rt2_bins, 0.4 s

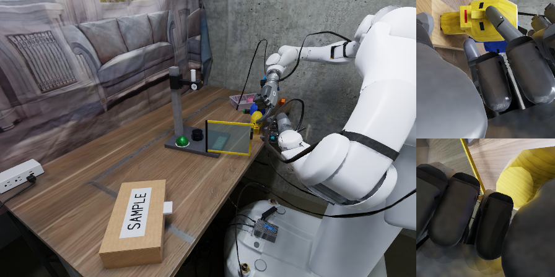R 377 -104 115, 55 33 -77, 40 -91 -10, 66, tips -51 -123 237, -50 -207 237, -13 -140 136, 7 -140 130, 21 -146 122. L 307 -27 85, 90 -20 -40, -1 -90 43, 37, tips -62 147 220, -61 194 220, -25 149 130, -6 151 126, 10 156 118. Camera 98 807 546, 44 -74 -51, -86 -51 0

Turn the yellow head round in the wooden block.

0 129 128 129 129 127 128 176 128 128 128 128 128 128 128 128 128 128 128 128 128 128 128 128 128 128 128 128 128 148 128 128 128 128 128 128 128 128 128 128 128 128 128 128 128
